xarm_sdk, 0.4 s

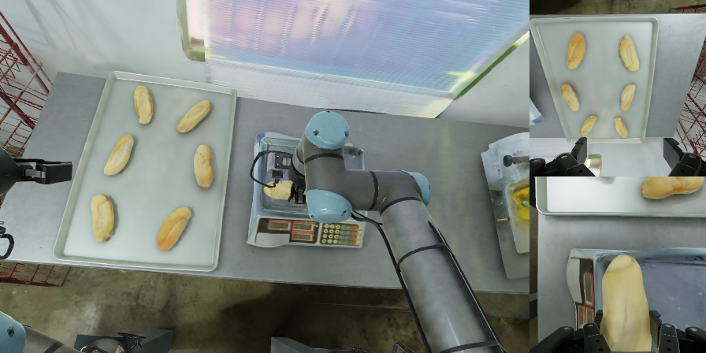R 473 -131 194, 0 0 -100, 100 1 0, 55. L 376 362 432, 49 0 -87, 1 100 1, 88. Camera 165 26 972, 40 -9 -91, 6 -99 13
right.set_servo_cartesian([473.2, -131.3, 194.3, -180.0, 0.1, 90.7])
right.set_gripper_position(531)
left.set_servo_cartesian([375.8, 362.0, 432.1, 179.5, 29.3, 179.1])
left.set_gripper_position(850)

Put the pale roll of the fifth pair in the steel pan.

right.set_servo_cartesian([469.5, -130.4, 165.8, -179.8, 0.1, 90.9])
right.set_gripper_position(529)
